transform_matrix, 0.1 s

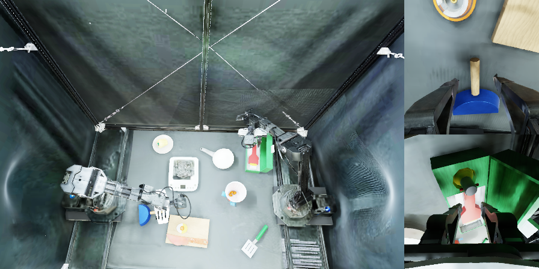R 313 -297 55, -45 -25 -86, -17 -92 35, 31. L -38 192 45, -2 9 -100, -98 -18 0, 44. Camera -206 16 1263, 43 -2 -90, 2 -100 3
right matrix: 0.876 -0.169 -0.452 0.313 -0.305 -0.920 -0.247 -0.297 -0.375 0.354 -0.857 0.055; gripper: 0.031
left matrix: 0.184 -0.983 -0.016 -0.038 -0.978 -0.185 0.093 0.192 -0.094 -0.001 -0.996 0.045; gripper: 0.044

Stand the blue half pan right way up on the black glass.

right matrix: 0.876 -0.167 -0.452 0.313 -0.303 -0.920 -0.247 -0.297 -0.375 0.354 -0.857 0.056; gripper: 0.032
left matrix: 0.183 -0.983 -0.018 -0.038 -0.978 -0.184 0.093 0.192 -0.095 0.000 -0.995 0.031
